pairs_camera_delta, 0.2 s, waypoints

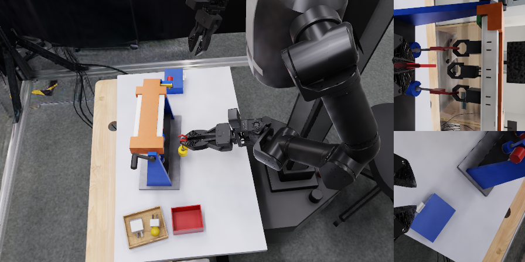R -10 -305 1375, -37 74 56, -66 -64 41, 25. L -43 35 1223, -97 10 22, 3 -85 53, 7. Camera 1192, 0 -53 -85

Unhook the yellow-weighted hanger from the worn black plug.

R: position x=+0 y=+0 z=+0 grip=+1 | L: position x=+37 y=+41 z=+1 rotation rx=-0.3 ry=+3.5 rz=+4.7 grip=-7
